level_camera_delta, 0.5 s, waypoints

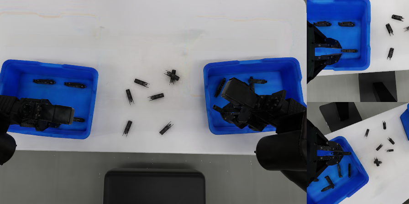R 230 748 77, -25 96 11, 46 2 89, 13. L -310 793 64, 9 100 -1, -11 0 -99, 17. Camera 851, 0 99 14, 100 0 0

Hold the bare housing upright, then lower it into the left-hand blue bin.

R337477540502483499487 L634434565490512438514
